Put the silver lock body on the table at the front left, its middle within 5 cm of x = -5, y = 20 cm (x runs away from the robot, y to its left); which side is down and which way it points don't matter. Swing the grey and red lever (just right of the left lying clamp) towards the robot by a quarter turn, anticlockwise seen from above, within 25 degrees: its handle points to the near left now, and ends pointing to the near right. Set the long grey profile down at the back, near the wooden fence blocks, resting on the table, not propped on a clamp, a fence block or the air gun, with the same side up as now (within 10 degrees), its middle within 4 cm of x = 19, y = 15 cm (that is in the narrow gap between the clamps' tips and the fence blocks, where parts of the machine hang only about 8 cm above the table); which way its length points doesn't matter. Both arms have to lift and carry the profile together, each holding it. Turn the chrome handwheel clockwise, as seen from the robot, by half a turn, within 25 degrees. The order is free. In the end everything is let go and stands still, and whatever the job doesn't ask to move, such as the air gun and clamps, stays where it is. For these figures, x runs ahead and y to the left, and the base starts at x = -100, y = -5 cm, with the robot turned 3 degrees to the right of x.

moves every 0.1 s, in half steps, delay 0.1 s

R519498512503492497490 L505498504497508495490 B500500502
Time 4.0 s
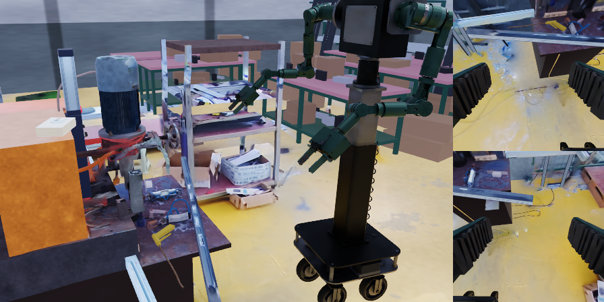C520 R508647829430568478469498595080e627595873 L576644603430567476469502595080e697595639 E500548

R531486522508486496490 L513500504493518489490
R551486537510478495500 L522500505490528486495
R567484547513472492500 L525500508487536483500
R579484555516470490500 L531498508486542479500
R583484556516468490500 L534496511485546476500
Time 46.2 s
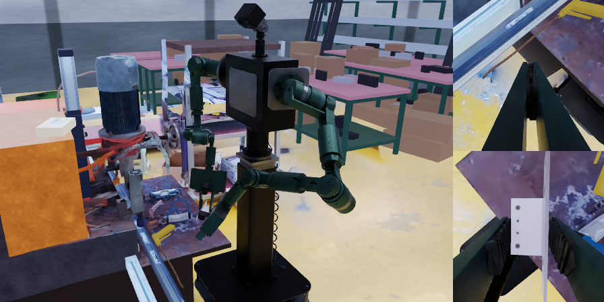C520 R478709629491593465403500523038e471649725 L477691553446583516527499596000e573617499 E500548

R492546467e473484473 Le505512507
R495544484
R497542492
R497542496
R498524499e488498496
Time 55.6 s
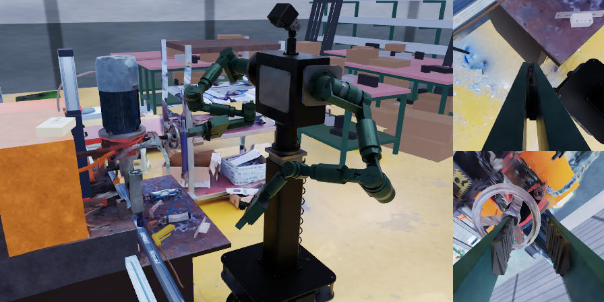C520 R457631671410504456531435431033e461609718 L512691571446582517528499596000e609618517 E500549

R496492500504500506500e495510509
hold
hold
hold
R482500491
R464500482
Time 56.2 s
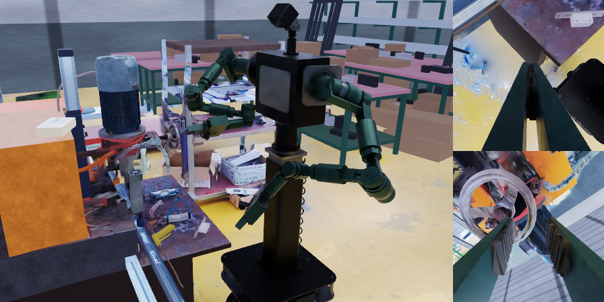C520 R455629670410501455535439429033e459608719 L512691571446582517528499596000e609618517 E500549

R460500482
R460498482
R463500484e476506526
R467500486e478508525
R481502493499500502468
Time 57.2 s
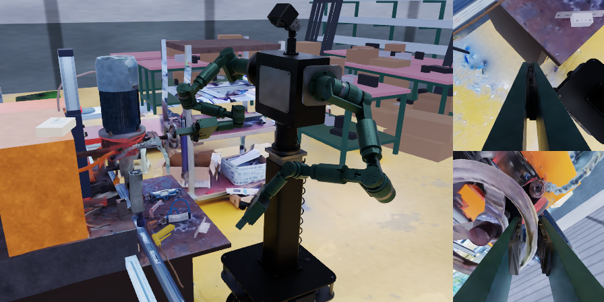C520 R445629664411501455535438430016e452608724 L512691571446582516527499596000e609618517 E500549

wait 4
R497498505495500497490
R497494510488502494490
R495492513480502490490
R494490512475502487490
R492490516470502485490
R490488520462502483490
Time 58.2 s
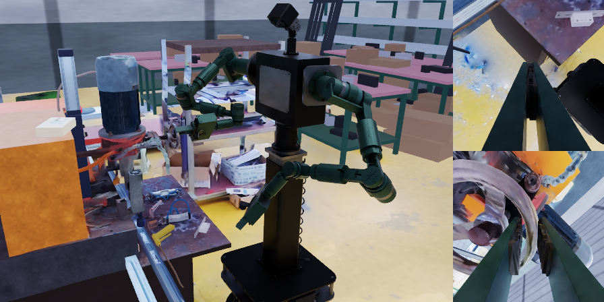C520 R444627666411501455528422444016e451610727 L512691571446582516527499596000e609618517 E500549

R488488523451502477490
R485490528443502471490
R483494534434502466490
R483498538426502464490
R481506542417502460490e496554574
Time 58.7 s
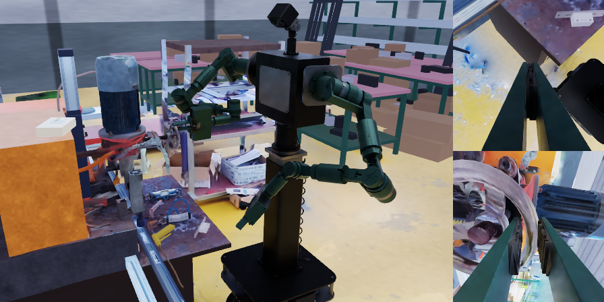C520 R441624672411501454502400495016e448617737 L512691571446582516527499596000e609618517 E500549

R478512543413500455490
R479522541411500454490
R483532538409502454490
R486538531409502454490
R487542525411502455490
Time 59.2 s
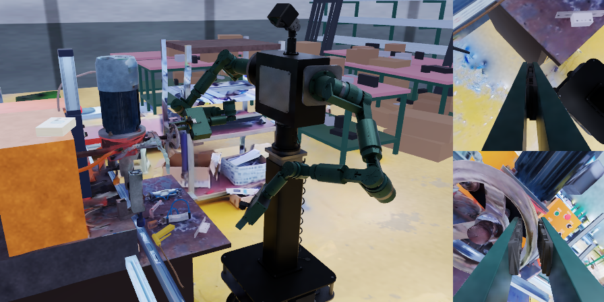C520 R436629682411500454461449577016e450632758 L512691571446582516527499596000e609618517 E500549

R492542516418502458490
R495542509423500461490
R501538503432500466490
R503534499441502470490
R502528496450502475490
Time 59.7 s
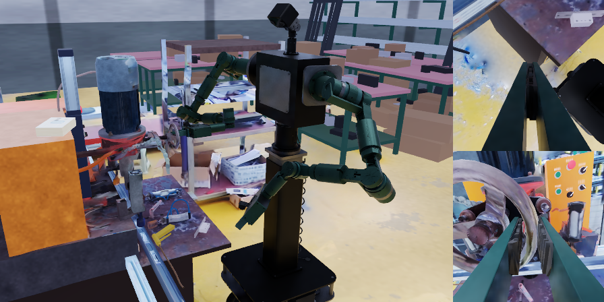C520 R435639684411499455457528586016e457641769 L512691571446582517528499596000e609618517 E500548

R504524493457500478490
R504518493466500483490
R503514495473500486490
R503512495477500488490
R503510495480500490490
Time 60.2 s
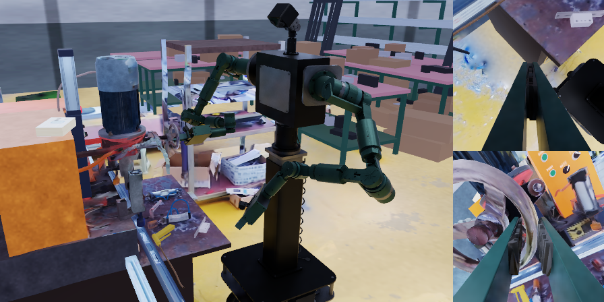C520 R436642683411499455463559572016e462644771 L512691571446582517528499596000e609618517 E500548

R504508497491500495490
R502504501
hold
hold
R500502500501500498517
R500502500501500498517
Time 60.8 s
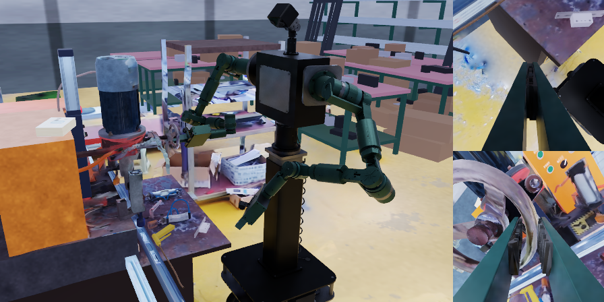C520 R436644682410500456466565568020e463645771 L512691571446582517528499596000e609618517 E500548

R500502500500500500511
hold
hold
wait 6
R520500510
R541500521
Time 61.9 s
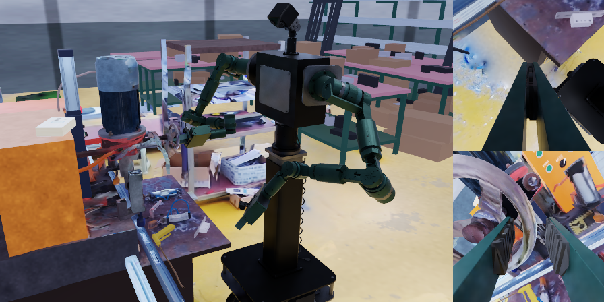C520 R437644683410500456466564569032e464646772 L512691571446582517528499596000e609618517 E500548

R554502525
R560500528
R551500523
R540502518
R520502510
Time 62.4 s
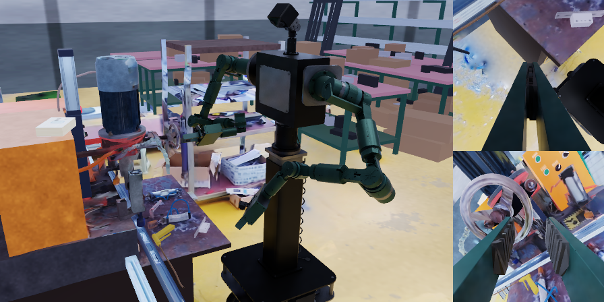C520 R451644690410500456466564569032e471650773 L512691571446582517528499596000e609618517 E500548

R505500503
hold
hold
hold
hold
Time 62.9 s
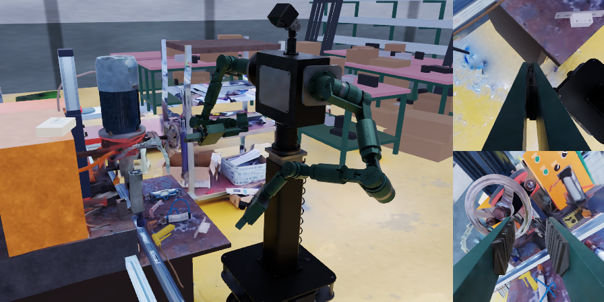C520 R452644690410500456466564569032e473650773 L512691571446582517528499596000e609618517 E500548

hold
hold
hold
hold
hold
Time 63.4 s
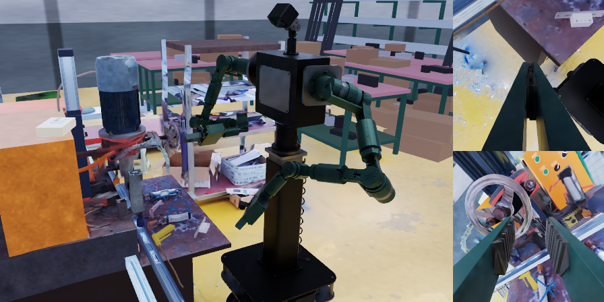C520 R452644690410500456466564569032e473650773 L512691571446582517528499596000e609618517 E500548

hold
hold
hold
hold
hold
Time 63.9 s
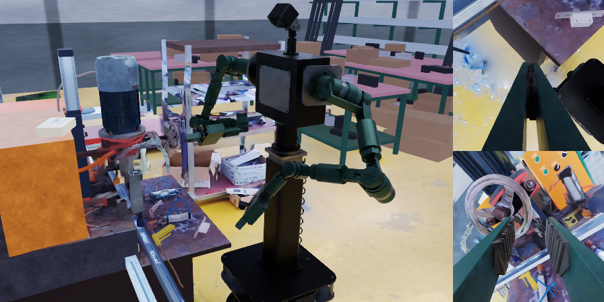C520 R452644690410500456466564569032e473650773 L512691571446582517528499596000e609618517 E500548

done
